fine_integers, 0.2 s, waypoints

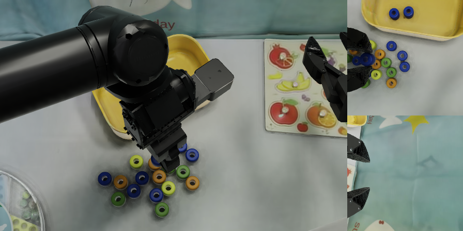R 511 -206 226, 94 7 -34, 8 -100 0, 49. L 367 92 89, 0 0 -100, -84 -55 0, 26. Camera 141 85 859, 37 -3 -93, -8 -100 0
51093,-20649,22588,-25394,-1018,-17731,4943,36704,9223,8941,-27613,14978,90,2555

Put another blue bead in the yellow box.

51121,-20671,22618,-25389,-1027,-17718,4960,39892,11031,9112,-27610,15048,97,1450
